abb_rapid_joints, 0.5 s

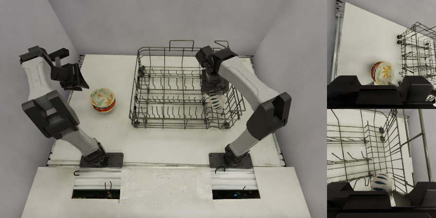R joints 26 92 87 -77 24 30, 268 -229 178, 31 -31 -90, -14 -95 28, 60. L joints 30 93 87 -72 33 21, 290 388 185, 43 -37 -82, 0 -91 41, 42. Camera -193 15 858, 49 0 -87, 0 -100 0
T_ROB_R: MoveAbsJ [26.3,91.8,86.9,-76.6,24.3,30.4], vmax, fine, tool0;
T_ROB_R: g_MoveTo 59.8;
T_ROB_L: MoveAbsJ [30.4,92.9,87.2,-71.9,32.5,21.4], vmax, fine, tool0;
T_ROB_L: g_MoveTo 42.3;

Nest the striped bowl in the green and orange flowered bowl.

T_ROB_R: MoveAbsJ [20.1,91.9,104.0,-83.5,5.9,24.7], vmax, fine, tool0;
T_ROB_R: g_MoveTo 19.2;
T_ROB_L: MoveAbsJ [21.1,89.6,84.5,-72.6,43.7,6.8], vmax, fine, tool0;
T_ROB_L: g_MoveTo 39.7;
